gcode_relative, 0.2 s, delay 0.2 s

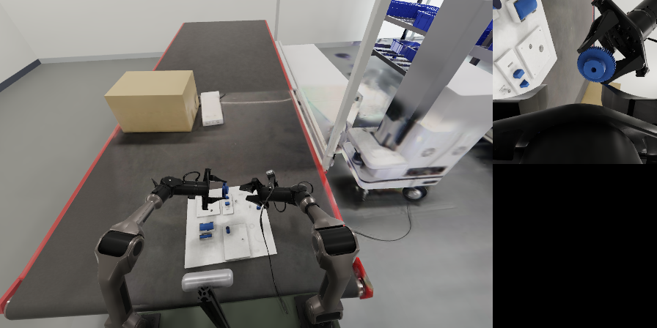R 407 -91 205, 33 88 -35, 10 33 94, 63. L 430 2 208, 21 -86 -47, -78 13 -61, 60. Camera -122 -68 925, 69 -4 -72, -8 -100 -2

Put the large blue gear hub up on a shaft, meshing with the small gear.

T1 G91 G1 X3.3 Y-1.0 Z6.2 A-0.4 B-3.8 C1.4 S62.8
T2 G91 G1 X0.1 Y-5.0 Z2.5 A-1.7 B0.5 C0.2 S19.8
